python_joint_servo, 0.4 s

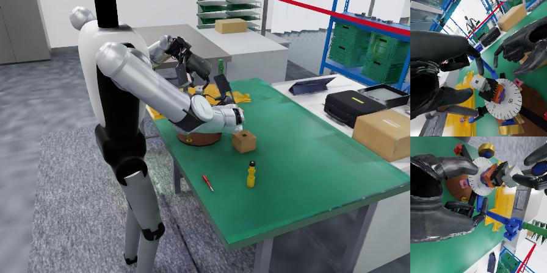R joints -49 -9 58 -39 -13 30 -30, 431 -37 184, -44 84 -31, 89 46 1, 53, tips 81 125 75, 41 144 147, 26 99 68, 2 107 72, -20 113 68. L joints -46 0 -46 -96 -34 -69 38, 393 27 235, 7 11 -99, -66 75 3, 35, tips 52 -123 93, 6 -133 148, -8 -97 68, -29 -99 69, -49 -97 67. Camera -161 -1176 768, 38 77 -51, 90 -44 0
right.servo_j([-0.852, -0.162, 1.011, -0.685, -0.235, 0.520, -0.515])
right.gripper.move(0.053)
right.move_thumb(0.081, 0.125, 0.075)
right.move_index(0.041, 0.144, 0.147)
right.move_middle(0.026, 0.099, 0.068)
right.move_ring(0.002, 0.107, 0.072)
right.move_little(-0.020, 0.113, 0.068)
left.servo_j([-0.802, 0.000, -0.804, -1.675, -0.593, -1.211, 0.662])
left.gripper.move(0.035)
left.move_thumb(0.052, -0.123, 0.093)
left.move_index(0.006, -0.133, 0.148)
left.move_middle(-0.008, -0.097, 0.068)
left.move_ring(-0.029, -0.099, 0.069)
left.move_little(-0.049, -0.097, 0.067)

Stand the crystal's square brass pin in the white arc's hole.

right.gripper.move(0.058)
right.move_index(0.041, 0.143, 0.147)
right.move_ring(0.002, 0.107, 0.071)
left.servo_j([-0.926, 0.154, -0.684, -1.748, -0.317, -1.300, 0.582])
left.gripper.move(0.040)
left.move_thumb(0.052, -0.123, 0.092)
